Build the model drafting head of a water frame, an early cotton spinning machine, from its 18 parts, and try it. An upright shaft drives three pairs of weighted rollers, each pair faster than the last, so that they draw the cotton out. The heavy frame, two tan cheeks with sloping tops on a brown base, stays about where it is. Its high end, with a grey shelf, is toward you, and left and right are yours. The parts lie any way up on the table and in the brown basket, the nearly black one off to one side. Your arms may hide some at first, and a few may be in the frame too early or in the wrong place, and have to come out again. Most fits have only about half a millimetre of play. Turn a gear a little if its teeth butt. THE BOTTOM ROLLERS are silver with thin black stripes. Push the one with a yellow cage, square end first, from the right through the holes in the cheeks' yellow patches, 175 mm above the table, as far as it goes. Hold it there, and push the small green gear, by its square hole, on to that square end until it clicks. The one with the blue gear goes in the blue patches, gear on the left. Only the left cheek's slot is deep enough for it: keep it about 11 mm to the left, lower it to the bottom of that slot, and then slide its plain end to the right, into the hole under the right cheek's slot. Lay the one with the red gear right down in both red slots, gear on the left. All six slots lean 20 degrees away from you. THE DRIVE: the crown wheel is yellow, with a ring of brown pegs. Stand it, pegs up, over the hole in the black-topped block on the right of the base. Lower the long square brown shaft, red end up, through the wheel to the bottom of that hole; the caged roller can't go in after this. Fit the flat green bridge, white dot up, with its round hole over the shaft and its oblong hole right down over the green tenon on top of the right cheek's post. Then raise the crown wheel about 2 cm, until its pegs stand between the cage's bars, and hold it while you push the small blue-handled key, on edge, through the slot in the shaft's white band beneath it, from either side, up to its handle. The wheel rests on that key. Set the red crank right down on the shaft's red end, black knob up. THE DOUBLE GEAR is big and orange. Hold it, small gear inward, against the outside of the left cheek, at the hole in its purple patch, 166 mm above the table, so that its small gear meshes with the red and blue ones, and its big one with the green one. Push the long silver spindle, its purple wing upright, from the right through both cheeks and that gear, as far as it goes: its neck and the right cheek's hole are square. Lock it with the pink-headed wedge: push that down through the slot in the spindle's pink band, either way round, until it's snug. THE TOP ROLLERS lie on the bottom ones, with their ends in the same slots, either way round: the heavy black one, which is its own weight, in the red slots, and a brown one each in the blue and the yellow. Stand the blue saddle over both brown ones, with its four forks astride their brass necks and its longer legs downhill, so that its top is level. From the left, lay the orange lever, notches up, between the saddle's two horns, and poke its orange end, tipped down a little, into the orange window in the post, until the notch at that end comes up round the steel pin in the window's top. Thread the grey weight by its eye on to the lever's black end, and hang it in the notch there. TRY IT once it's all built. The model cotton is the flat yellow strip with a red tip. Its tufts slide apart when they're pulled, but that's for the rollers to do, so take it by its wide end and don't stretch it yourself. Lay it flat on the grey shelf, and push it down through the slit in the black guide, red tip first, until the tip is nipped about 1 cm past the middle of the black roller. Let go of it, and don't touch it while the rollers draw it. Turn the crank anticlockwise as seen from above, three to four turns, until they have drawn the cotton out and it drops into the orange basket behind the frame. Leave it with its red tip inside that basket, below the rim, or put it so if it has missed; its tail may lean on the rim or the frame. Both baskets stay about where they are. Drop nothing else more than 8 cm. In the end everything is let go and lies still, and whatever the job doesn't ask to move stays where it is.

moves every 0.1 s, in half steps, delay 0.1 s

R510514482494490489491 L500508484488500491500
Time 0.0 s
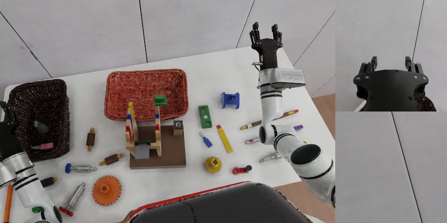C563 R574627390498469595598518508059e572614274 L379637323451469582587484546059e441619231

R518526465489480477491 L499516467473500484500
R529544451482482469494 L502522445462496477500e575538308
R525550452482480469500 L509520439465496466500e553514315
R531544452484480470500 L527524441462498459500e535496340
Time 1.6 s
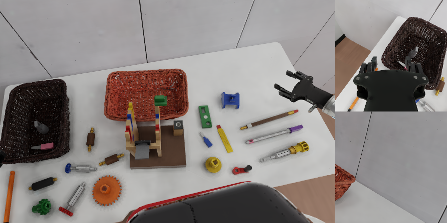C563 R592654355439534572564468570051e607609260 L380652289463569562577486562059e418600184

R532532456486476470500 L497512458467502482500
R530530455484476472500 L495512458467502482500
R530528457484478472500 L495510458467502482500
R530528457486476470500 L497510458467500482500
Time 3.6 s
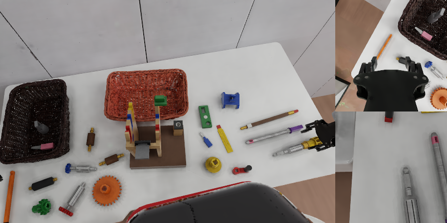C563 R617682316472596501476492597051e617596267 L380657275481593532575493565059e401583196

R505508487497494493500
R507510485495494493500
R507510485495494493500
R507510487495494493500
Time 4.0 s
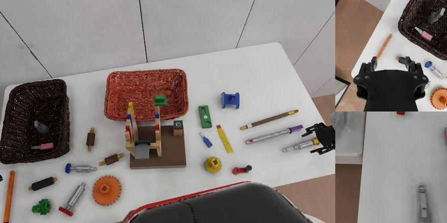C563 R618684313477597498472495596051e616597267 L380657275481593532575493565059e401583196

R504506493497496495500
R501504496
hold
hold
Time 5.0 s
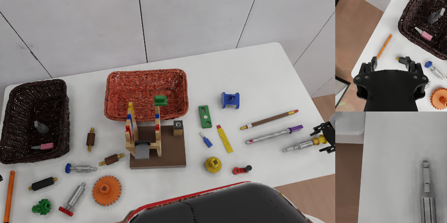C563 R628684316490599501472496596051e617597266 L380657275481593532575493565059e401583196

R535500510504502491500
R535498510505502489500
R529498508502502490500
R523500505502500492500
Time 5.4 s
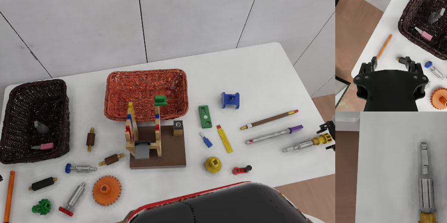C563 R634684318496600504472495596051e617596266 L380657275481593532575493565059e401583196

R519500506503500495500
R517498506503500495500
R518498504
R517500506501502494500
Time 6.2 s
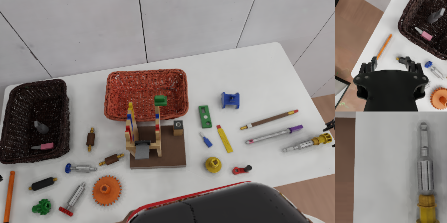C563 R639684319502600506473495596051e617596265 L380657275481593532575493565059e401583196

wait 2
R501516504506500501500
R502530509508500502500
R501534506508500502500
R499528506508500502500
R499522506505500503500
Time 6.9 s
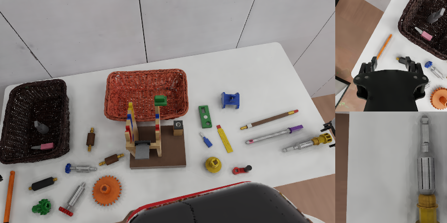C563 R640689321502599511472490595051e617598264 L380657275481593532575493565059e401583196

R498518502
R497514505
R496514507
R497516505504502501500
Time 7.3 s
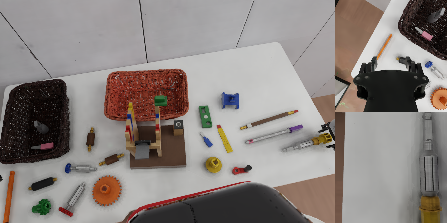C563 R640693321501599512472489595051e616599265 L380657275481593532575493565059e401583196

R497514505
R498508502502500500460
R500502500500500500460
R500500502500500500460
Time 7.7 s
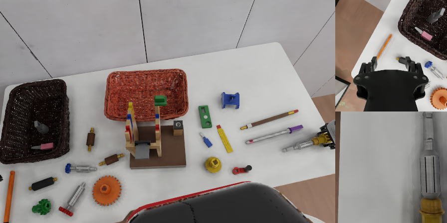C563 R640695322501599514472487595035e615600265 L380657275481593532575493565059e401583196

R500500502500500500466
R500500502500500502466
R498500502500500502466
hold
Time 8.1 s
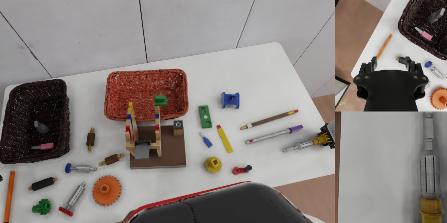C563 R640695322500599513472487595035e615599265 L380657275481593532575493565059e401583196

hold
hold
hold
R496470499
R494440501
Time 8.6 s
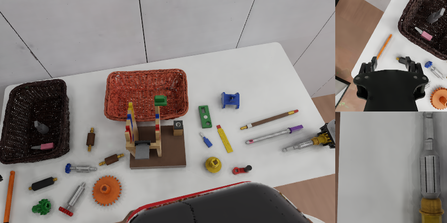C563 R639694322500599513472487595035e615599265 L380657275481593532575493565059e401583196

R473444502500502498490
R449464499498504498490
R429478497496502501490
R454486496
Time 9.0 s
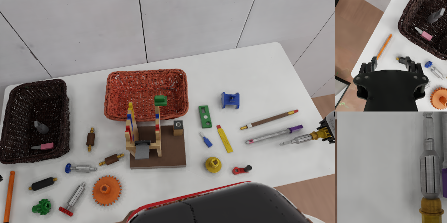C563 R630684322500599512476488596035e616601261 L380657275481593532575493565059e401583196

R452486502
R440482501498504500490
R425480504
R448486503
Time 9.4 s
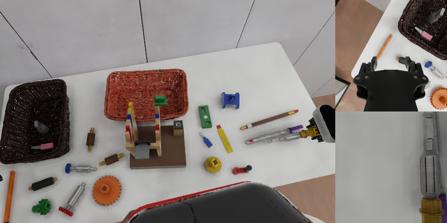C563 R619680323500599511478489597035e614603261 L380657275481593532575493565059e401583196

R448486503498502500490
R440482501
R425478508498500502490
R448486505
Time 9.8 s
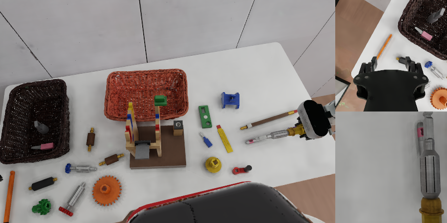C563 R607677323501600510481491598035e610605264 L380657275481593532575493565059e401583196

R448486505498502500490
R438482503
R423478507500502502490
R446484504
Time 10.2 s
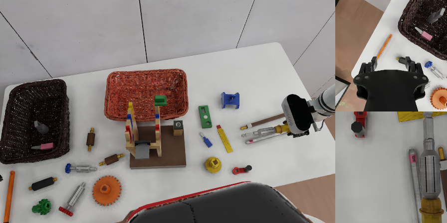C563 R595673324501600509484492598035e606606268 L380657275481593532575493565059e401583196

R448484503498500502490
R440480503496502499490
R425476508498502500490
R443484506
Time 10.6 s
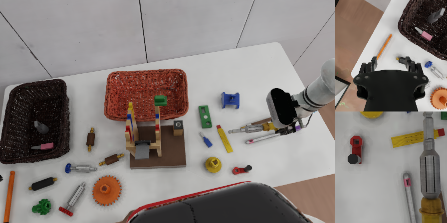C563 R584670324501600507487494599035e600606273 L380657275481593532575493565059e401583196

R446484504500500502490
R440480503498504500490
R425476508e468486536
R443484506500500502490e482484527
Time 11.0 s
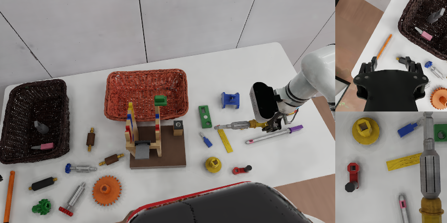C563 R572666325501600505489495599035e593606278 L380657275481593532575493565059e401583196

R448482505
R443480506498504500490
R425478506498502500490
R446484504
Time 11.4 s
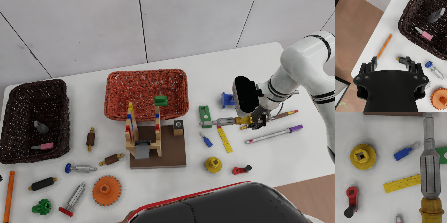C563 R560663326500600504492496600035e587603284 L380657275481593532575493565059e401583196

R446484502498500502490e476478525
R440482501496504499490e471472530
R432476510
R445480508500500500490
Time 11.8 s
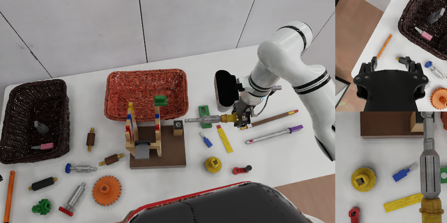C563 R549659326500600503494497600035e580599289 L380657275481593532575493565059e401583196

R456486503
R465488502500502500490
R469490501e489480514
R475492501e495480513
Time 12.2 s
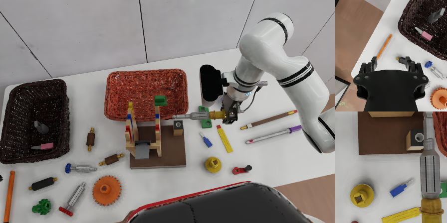C563 R541657326500600502495498600035e575596292 L380657275481593532575493565059e401583196

R483492504500500502490
R485492505
R485494503
R483494502
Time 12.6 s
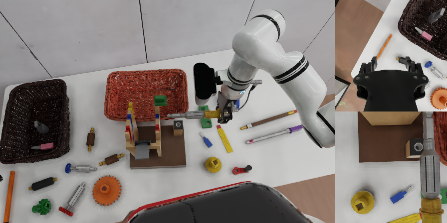C563 R539656327500600502495498600035e574594293 L380657275481593532575493565059e401583196

R483494502500502500490e496482509
R485496501e500482510
R495496503
R501498504
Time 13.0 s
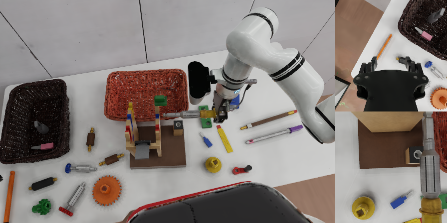C563 R536655327499600502496498600035e573592294 L380657275481593532575493565059e401583196

hold
hold
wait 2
R494500501500498502490
R488502499
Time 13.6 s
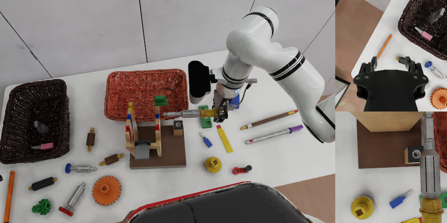C563 R536655327499600502496498600035e572591295 L380657275481593532575493565059e401583196

R471502500
R455502498
R467500499
R472500498e489490506
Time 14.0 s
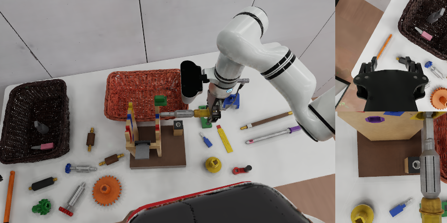C563 R529655327498600502495498600035e569590295 L380657275481593532575493565059e401583196

R472500498e487488505
R467496499
R480498498
R484502497
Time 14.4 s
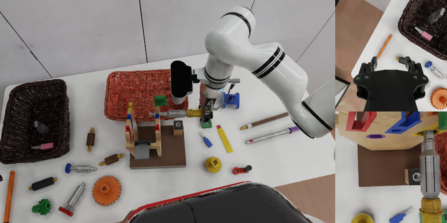C563 R525655327498600502496498600035e566588296 L380657275481593532575493565059e401583196

R484502499
R482502500
R484500500
R484500499
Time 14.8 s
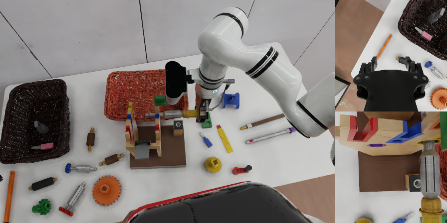C563 R522655327499600502496498600035e563587296 L380657275481593532575493565059e401583196

R484500499
R488502497
R496502499
hold
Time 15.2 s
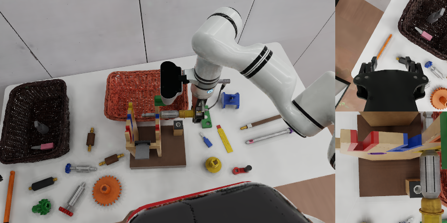C563 R520655327498600502495498600035e561587296 L380657275481593532575493565059e401583196

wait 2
R496500501500498502490
R494500501
R482500498
R472500498
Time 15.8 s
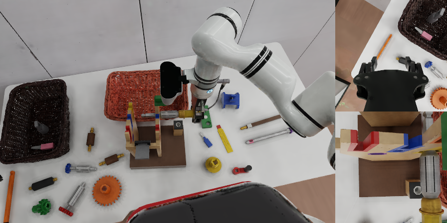C563 R519656327498600501495499600035e560586296 L380657275481593532575493565059e401583196

R466498499
R464498498
R466498499
R470498497
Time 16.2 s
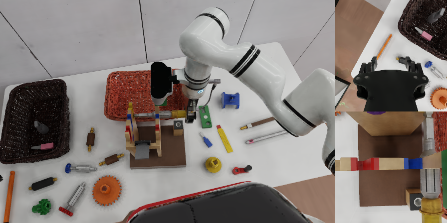C563 R513656327498600501495499600035e556585295 L380657275481593532575493565059e401583196

R480498498
R482498498
R482500498
R480500500
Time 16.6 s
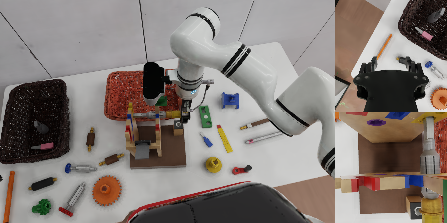C563 R509656327498600502495498600035e552583295 L380657275481593532575493565059e401583196

R482498498
R482498498
R482498498
R488498499
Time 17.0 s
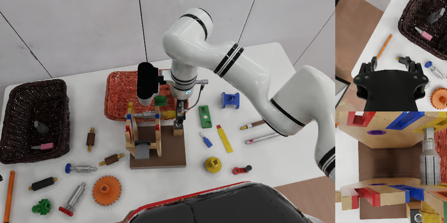C563 R507656326498600501495498600035e550582295 L380657275481593532575493565059e401583196

R494498499
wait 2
R496498499
R497496497
R492498498
R488498497
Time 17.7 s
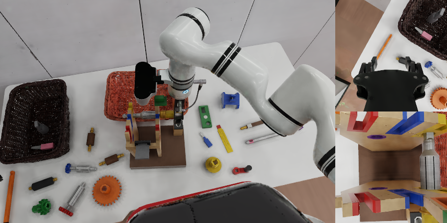C563 R506655326498600501495498600035e548581294 L380657275481593532575493565059e401583196

R486498499
R486500499
R484500499
R482500498
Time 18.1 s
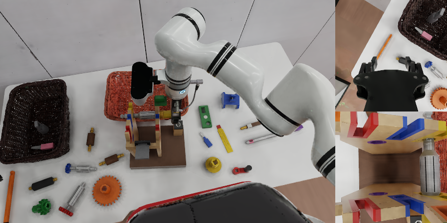C563 R503655326498600502495498600035e546580294 L380657275481593532575493565059e401583196

R486500499
R486500499
R488500499
R492500498
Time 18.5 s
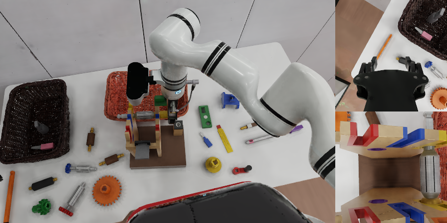C563 R502655326498600502495498600035e544579293 L380657275481593532575493565059e401583196

R492500498
R492500498
R492500498
R492500498
R492500498
R492500498
R494498499
R494498499
R494498499
R494498499
R494498499
R494498499
R494498499 L505514495495486495479
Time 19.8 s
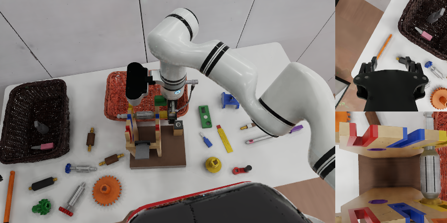C563 R502655326499600502495498600035e544578293 L380657275481593532575493565059e400584197

R494498499 L513530488488472489479
R494498499 L521536490485470486486
R494498499 L522534495487470487500
R494498499 L522534495487470487500
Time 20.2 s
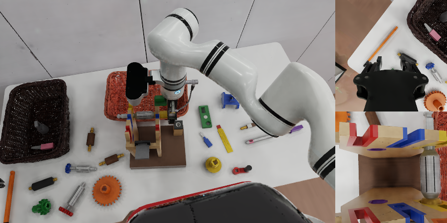C563 R502655326499600502495498600035e544578293 L382664272484597519558494581039e400586203

R494498499 L522536493487470487500
R494498499 L522536493487470487500
R494498499 L522536493485468486500
R494498499 L522536493485468486500
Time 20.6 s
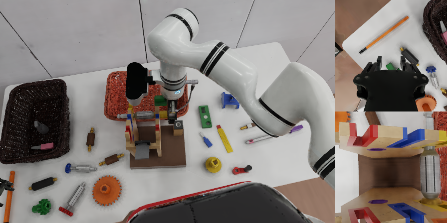C563 R502655326499600502495498600035e544578293 L386671269490599505537499593039e401590212

R494498499 L524534495487470487500
R494498499 L525536491487470487500
R494498499 L523536491487468487500
R494498499 L515522495492482492500
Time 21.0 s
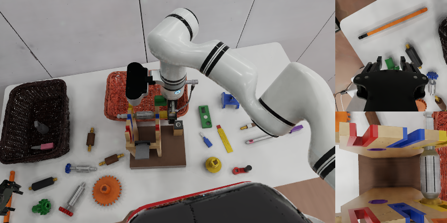C563 R502655326499600502495498600035e544578293 L389678267499600494515506599039e403592220

R494498499 L515518497492484492500
R494498499 L513520495492480492500
R494498499 L515522495492480492500
R494498499 L513512499495490495500
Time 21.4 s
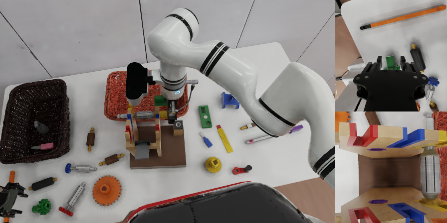C563 R502655326499600502495498600035e544578293 L392682266505599489503511599039e404593225

R494498499 L510510500497492495500
R494498499 L509512498495490495500
R494498499 L511514498495488495500
R494498499 L512512503495488495500
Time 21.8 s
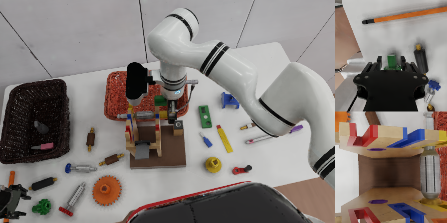C563 R502655326499600502495498600035e544578293 L393684265509599486496515599039e405594228

R494498499 L510514500495488495500
R494498499 L508510502497492495500
R494498499 L505504503
R494498499 L503500505
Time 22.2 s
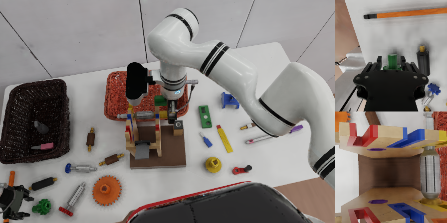C563 R502655326499600502495498600035e544578293 L394686264512598483491518598039e406594231

R494498499 L503500505
R494498499 L503502505
R494498499 L503502505
R494498499 L502500502
R494498499
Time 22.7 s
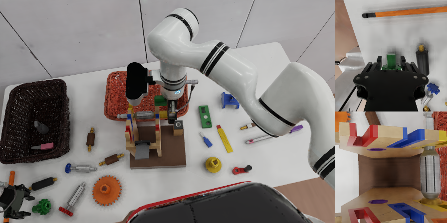C563 R502655326499600502495498600035e544578293 L394686265513598484491517598039e407594232

R494498499
R494498499
R494498499
R494498499
R494498499
R494498499
R494498499 L503516497
R494498499 L503528495
R494498499 L506532493
R494498499 L504528493
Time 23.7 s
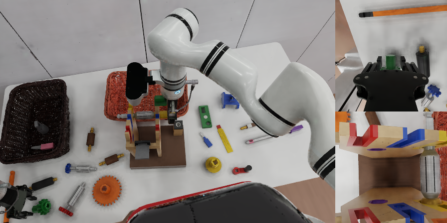C563 R502655326499600502495498600035e544578293 L395689265513598484491517598039e407595232

R494498499 L503522495
R494498499 L501518494
R494498499 L501516496
R494498499 L501516496
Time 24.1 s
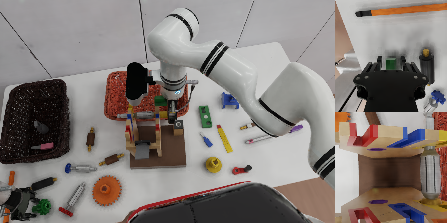C563 R502655326499600502495498600035e544578293 L395694264513598484491517598039e409597232

R494498499 L503516497
R494498499 L502514498
R494498499 L502508500500502502462
R494498499 L500506498500502502462
